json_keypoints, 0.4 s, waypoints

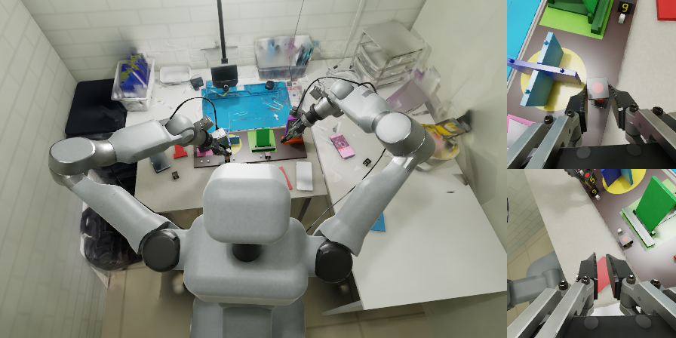R 505 -119 181, -17 60 -78, 87 -29 -41, 15. L 506 120 77, 25 -45 -86, -87 -49 1, 24. Camera -187 -14 1140, 50 1 -87, 4 -100 1
{"right": {"points": [525.1, -190.8, 274.4, 489.4, -113.5, 188.0, 520.0, -123.6, 173.5]}, "left": {"points": [476.8, 173.8, 180.4, 487.3, 109.2, 77.5, 525.4, 130.5, 77.2]}}

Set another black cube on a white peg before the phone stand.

{"right": {"points": [524.7, -190.1, 273.7, 488.3, -112.9, 187.4, 519.7, -123.3, 172.5]}, "left": {"points": [442.9, 186.3, 178.3, 486.1, 143.2, 74.4, 497.7, 159.5, 74.4]}}
